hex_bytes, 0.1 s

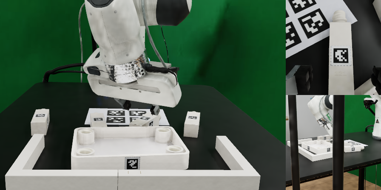R 1 209 730, 24 84 49, 89 0 -45, 58. Camera 276, 1 24 97, 100 -3 0

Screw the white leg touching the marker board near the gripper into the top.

80C802876800800800456
